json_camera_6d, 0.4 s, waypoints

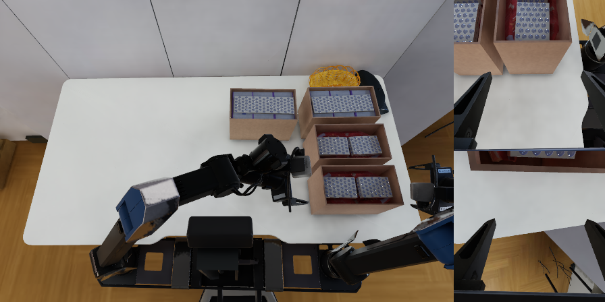R 502 96 747, -25 4 97, -2 -100 3, 97. L 187 80 705, 83 21 52, 1 92 -39, 97. Camera 861, -2 -38 -92
{"right": {"position": [0.502, 0.096, 0.747], "rotation": [-0.968, 0.012, -0.250, -0.021, -0.999, 0.033], "gripper": 0.097}, "left": {"position": [0.187, 0.080, 0.705], "rotation": [0.558, -0.325, -0.763, 0.010, 0.923, -0.386], "gripper": 0.097}}

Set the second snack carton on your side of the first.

{"done": true}
